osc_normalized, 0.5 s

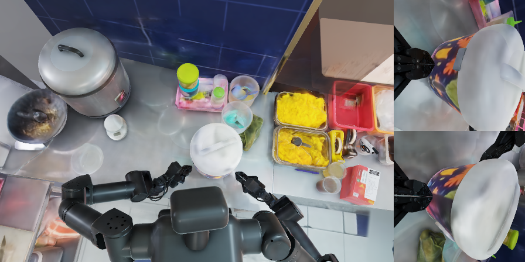R 262 -227 123, 60 44 -67, 73 -65 22, 0. L 304 23 104, 43 -61 -67, -77 -63 7, 0. Camera 67 3 1452, 31 -2 -95, -3 -100 1

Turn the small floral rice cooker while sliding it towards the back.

[0.138, -0.114, -0.091, -0.094, -0.070, 0.240, 1.00, -0.151, -0.106, -0.057, -0.076, 0.096, 0.247, 1.00]
